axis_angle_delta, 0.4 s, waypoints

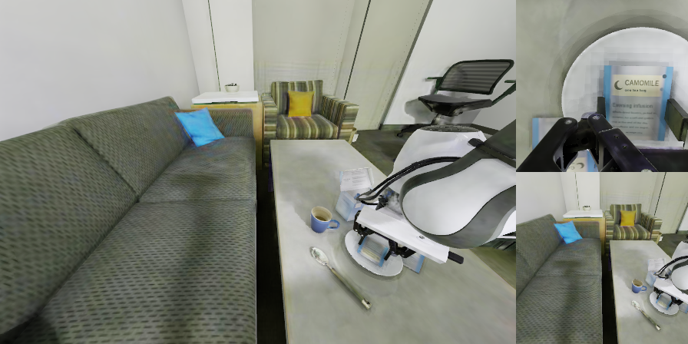R 575 95 20, -1 0 -100, 82 57 -1, 59. Camera 367 457 457, 83 -14 -54, -18 -98 -2

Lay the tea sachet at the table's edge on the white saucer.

position: 0.0 0.1 0.4; rotation: -0.05 -0.71 0.70 0.6; gripper: 7.2
